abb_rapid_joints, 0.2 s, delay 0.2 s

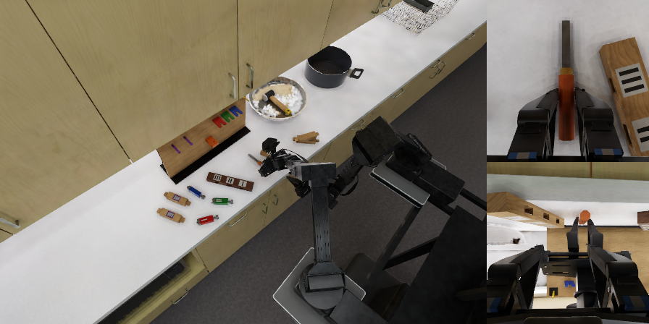R joints 63 48 38 -112 58 -5, 316 -55 67, 86 -5 -50, 4 100 -3, 51. L joints -44 56 -3 -104 -25 72, 456 -29 16, 60 -3 -80, -5 -100 0, 18. Camera 85 525 1132, 35 -39 -86, -75 -67 0
T_ROB_R: MoveAbsJ [63.4,48.4,38.3,-112.5,57.8,-5.3], vmax, fine, tool0;
T_ROB_R: g_MoveTo 50.8;
T_ROB_L: MoveAbsJ [-43.6,55.6,-2.7,-104.4,-25.0,71.8], vmax, fine, tool0;
T_ROB_L: g_MoveTo 17.7;

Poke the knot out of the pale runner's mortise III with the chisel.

T_ROB_R: g_MoveTo 51.5;
T_ROB_L: MoveAbsJ [-42.4,49.4,0.2,-108.2,-23.1,80.4], vmax, fine, tool0;
T_ROB_L: g_MoveTo 3.5;
